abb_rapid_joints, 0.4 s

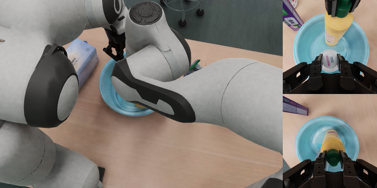R joints 45 -7 1 -140 1 135 114, 332 97 231, 3 4 -100, -92 40 -1, 27. L joints -11 -1 6 -138 -22 120 95, 409 156 185, -28 -31 -91, -76 65 1, 29. Camera -59 11 1061, 37 8 -92, 21 -98 0
T_ROB_R: MoveAbsJ [45.1,-7.3,1.1,-139.7,0.9,134.9,114.0], vmax, fine, tool0;
T_ROB_R: g_MoveTo 26.6;
T_ROB_L: MoveAbsJ [-10.5,-0.9,6.4,-138.3,-21.8,119.7,95.3], vmax, fine, tool0;
T_ROB_L: g_MoveTo 29.1;

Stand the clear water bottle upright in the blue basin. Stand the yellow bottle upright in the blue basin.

T_ROB_R: MoveAbsJ [44.2,-7.4,1.4,-139.6,2.5,135.6,112.8], vmax, fine, tool0;
T_ROB_R: g_MoveTo 0.2;
T_ROB_L: MoveAbsJ [-10.7,-2.7,6.4,-140.0,-22.0,120.7,95.1], vmax, fine, tool0;
T_ROB_L: g_MoveTo 0.3;
